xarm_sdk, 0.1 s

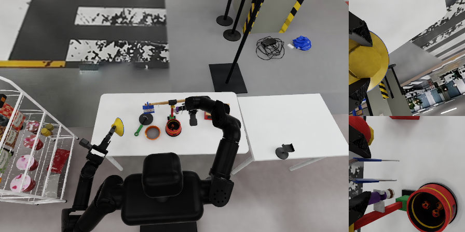R 621 -171 210, 43 8 -90, -10 99 4, 61. L 472 353 234, 94 -24 -25, 9 -54 84, 54. Camera -103 -36 1395, 49 -3 -87, -5 -100 1
right.set_servo_cartesian([620.5, -170.6, 210.5, 177.2, 25.9, -175.4])
right.set_gripper_position(613)
left.set_servo_cartesian([472.3, 353.5, 233.9, 106.9, -29.0, 67.1])
left.set_gripper_position(544)

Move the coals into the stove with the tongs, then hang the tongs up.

right.set_servo_cartesian([620.7, -170.5, 210.6, 177.3, 25.9, -175.3])
right.set_gripper_position(624)
left.set_servo_cartesian([472.4, 353.7, 233.8, 107.1, -29.1, 66.9])
left.set_gripper_position(129)
